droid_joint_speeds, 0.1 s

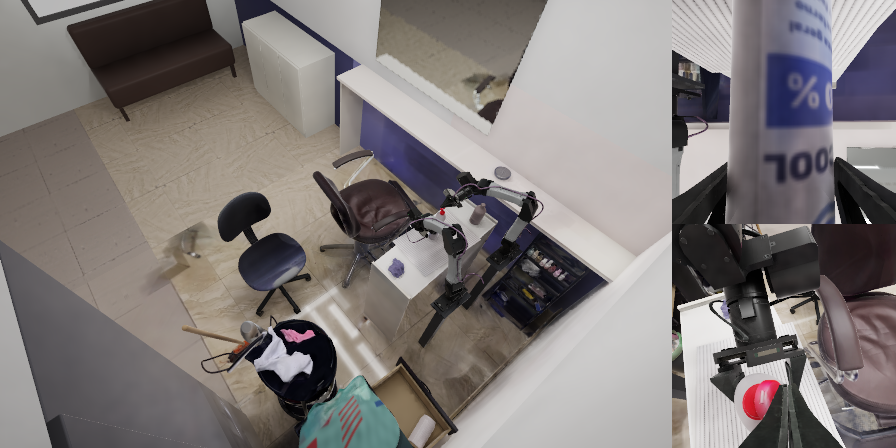R joints 17 91 81 -39 -41 -38, 357 -8 543, 28 77 -57, 94 -34 0, 0. L joints -12 111 76 -45 60 -101, 340 9 419, -9 -87 -48, 99 -11 1, 61. Camera -263 1209 2139, 45 -35 -82, -61 -79 0

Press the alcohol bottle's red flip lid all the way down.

[0.12, -0.17, -0.19, 0.08, 0.06, 0.10, 1.00, 0.00, 0.00, 0.00, 0.00, 0.00, 0.00, 0.78]
